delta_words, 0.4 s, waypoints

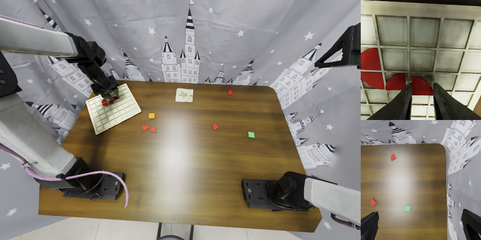R 367 180 231, 2 89 46, 100 1 -6, 90. L -336 454 359, 0 100 0, 81 0 59, 23. Camera 480, -2 89 45, 100 2 0

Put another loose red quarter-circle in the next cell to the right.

R right 0 L down 5 near 3 tipnear 1 close 6
